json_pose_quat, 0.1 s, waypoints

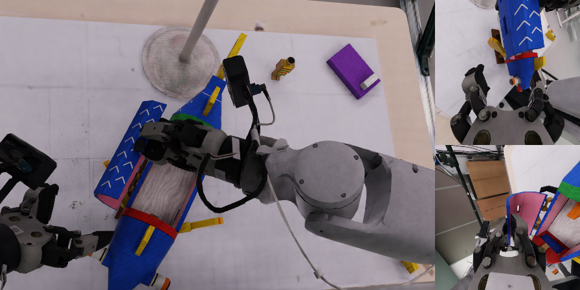R 344 99 208, 42 77 -47, -22 -42 -88, 6. L 241 184 155, 34 -73 -59, -54 -66 52, 90. Camera 147 199 852, 26 -28 -92, -8 -96 27
{"right": {"position": [0.344, 0.099, 0.208], "rotation": [0.497, -0.832, 0.209, -0.130], "gripper": 0.006}, "left": {"position": [0.241, 0.184, 0.155], "rotation": [0.360, 0.869, -0.199, 0.276], "gripper": 0.090}}

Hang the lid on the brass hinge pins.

{"right": {"position": [0.350, 0.096, 0.208], "rotation": [0.496, -0.831, 0.211, -0.136], "gripper": 0.000}, "left": {"rotation": [0.359, 0.869, -0.200, 0.276]}}
